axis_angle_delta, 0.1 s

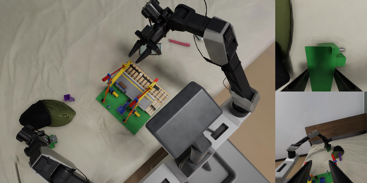R 422 -74 368, -6 96 -27, 98 0 -21, 35. L 490 500 22, 20 28 -94, -94 33 -10, 46. Camera 207 104 1060, 15 -14 -98, -67 -74 0

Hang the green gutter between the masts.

right position: 0.0 0.0 0.0; rotation: -0.49 0.62 0.62 0.1; gripper: 3.4
left position: 0.1 0.0 0.3; rotation: 0.86 -0.50 -0.02 0.4; gripper: 0.0
